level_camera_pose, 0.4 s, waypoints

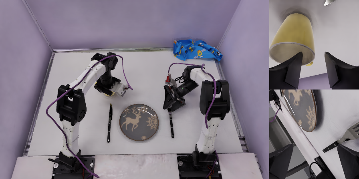R 178 907 437, -72 62 -30, 58 78 23, 91. L -180 880 548, -1 100 -2, -47 -2 -88, 45. Camera 980, -1 85 52, 100 1 0
R544727359428562470558578523091 L455720387499600498453498412045

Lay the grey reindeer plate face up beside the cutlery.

R544723359423557470553582521092 L448705384504600500467501406067
